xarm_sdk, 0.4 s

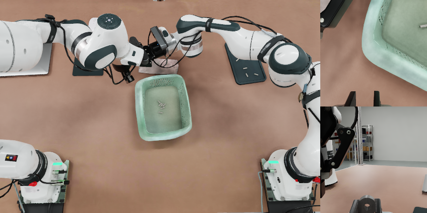R 462 158 145, -43 90 0, 90 43 -1, 22. L 365 165 157, -2 -1 -100, -86 -51 2, 25. Camera -94 18 1035, 35 0 -94, -1 -100 -1
right.set_servo_cartesian([462.4, 158.1, 144.6, -97.4, -89.4, 32.9])
right.set_gripper_position(204)
left.set_servo_cartesian([365.4, 165.4, 156.6, 178.6, 0.3, -59.3])
left.set_gripper_position(232)

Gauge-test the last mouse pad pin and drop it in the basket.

right.set_servo_cartesian([462.4, 158.1, 144.6, -91.5, -89.4, 26.9])
right.set_gripper_position(0)
left.set_servo_cartesian([438.0, 311.5, 141.2, 179.8, 0.1, -59.9])
left.set_gripper_position(231)
